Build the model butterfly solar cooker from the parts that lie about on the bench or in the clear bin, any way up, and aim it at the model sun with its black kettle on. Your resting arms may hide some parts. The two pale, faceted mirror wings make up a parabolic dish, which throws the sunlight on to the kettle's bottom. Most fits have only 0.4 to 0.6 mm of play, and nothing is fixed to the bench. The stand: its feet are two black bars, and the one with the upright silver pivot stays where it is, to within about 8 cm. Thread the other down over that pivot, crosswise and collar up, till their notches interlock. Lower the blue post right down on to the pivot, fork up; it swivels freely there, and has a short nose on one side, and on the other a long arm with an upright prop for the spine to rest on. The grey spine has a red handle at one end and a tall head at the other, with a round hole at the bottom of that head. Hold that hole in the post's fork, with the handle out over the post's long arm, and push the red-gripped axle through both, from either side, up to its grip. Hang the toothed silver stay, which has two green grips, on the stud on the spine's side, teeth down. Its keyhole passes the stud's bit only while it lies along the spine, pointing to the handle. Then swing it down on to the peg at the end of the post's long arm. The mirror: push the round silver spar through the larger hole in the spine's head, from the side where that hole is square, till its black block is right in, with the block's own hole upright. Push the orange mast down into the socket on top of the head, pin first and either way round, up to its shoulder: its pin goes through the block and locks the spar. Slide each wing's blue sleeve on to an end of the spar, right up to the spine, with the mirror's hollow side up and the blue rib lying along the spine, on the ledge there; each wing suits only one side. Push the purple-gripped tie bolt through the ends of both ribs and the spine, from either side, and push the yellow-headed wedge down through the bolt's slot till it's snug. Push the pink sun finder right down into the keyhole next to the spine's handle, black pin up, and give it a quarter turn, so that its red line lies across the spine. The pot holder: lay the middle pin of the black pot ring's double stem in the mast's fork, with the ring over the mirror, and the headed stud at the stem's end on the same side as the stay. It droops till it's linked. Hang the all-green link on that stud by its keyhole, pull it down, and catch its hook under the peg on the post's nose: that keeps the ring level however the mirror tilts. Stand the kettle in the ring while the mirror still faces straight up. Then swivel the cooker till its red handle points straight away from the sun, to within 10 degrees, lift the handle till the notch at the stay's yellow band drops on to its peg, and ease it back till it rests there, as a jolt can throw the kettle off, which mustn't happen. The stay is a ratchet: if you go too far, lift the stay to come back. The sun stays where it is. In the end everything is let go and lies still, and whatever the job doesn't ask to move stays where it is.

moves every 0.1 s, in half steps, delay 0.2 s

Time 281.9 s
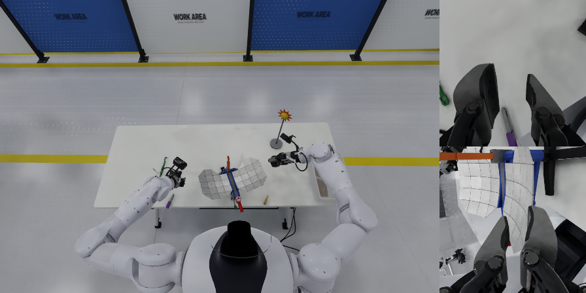C556 R557766401416552517555582517018e623728315 L443793395529574560583512445027e381729293

L466538478488488502500
L467540474488490502500
L462546470487486501500
Re504488501 L455554463484484502500
Re504486501 L467538474488490502500
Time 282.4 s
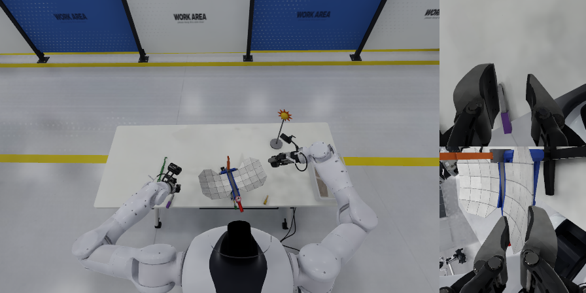C556 R556766401416552517555582517018e623728315 L435804388522581554588507454027e380728291

L473532476491490501500
L475532477491490501500
L475532477491492501500
L479526483493494502500
L482520486496494500500
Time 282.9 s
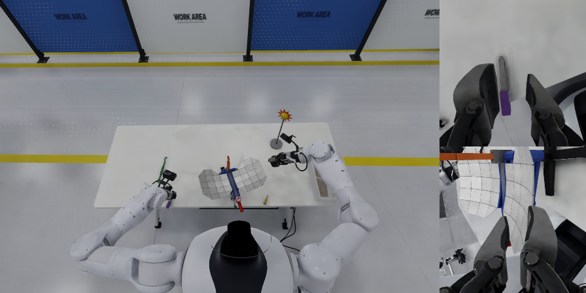C556 R556765401416552517555582517018e623726315 L428813381517586548592503462027e379727289

L488514491496496500500
L488512491496496500500
L490512492
L490512492497496501500
L490512492496496500500
